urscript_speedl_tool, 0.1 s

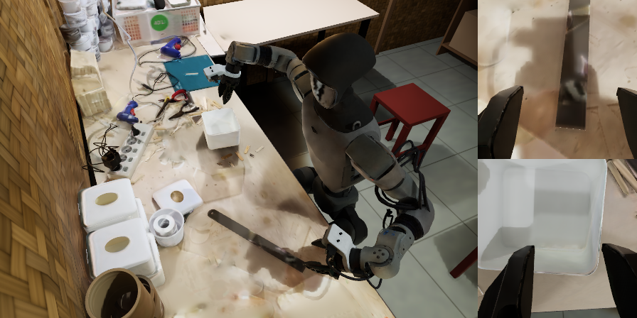R -53 705 951, -31 94 -15, -31 5 95, 40. L 180 758 394, -73 54 41, 49 0 87, 57. Camera 855, 0 73 68, 100 0 0

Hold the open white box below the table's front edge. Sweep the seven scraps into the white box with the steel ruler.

speedl(in_tool([-0.032, 0.063, 0.033, -0.10, -0.19, 0.12]), a=5) # right
rq_move(131) # right
speedl(in_tool([-0.048, 0.014, 0.057, -0.17, -0.07, 0.01]), a=5) # left
rq_move(79) # left
